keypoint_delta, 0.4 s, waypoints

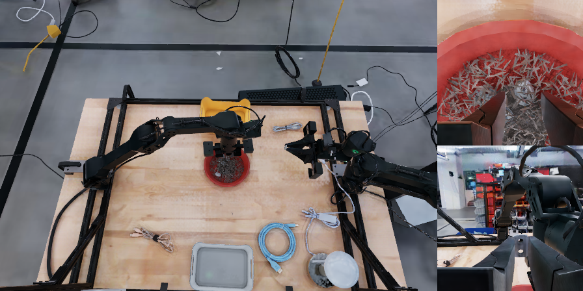R 216 777 357, -99 -14 4, 4 0 100, 8. L 31 986 419, -1 100 -2, 100 1 9, 23. Camera 1015, 0 91 43, 100 0 0

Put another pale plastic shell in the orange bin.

R499501501501502508500502491 L503510498503500503494499501
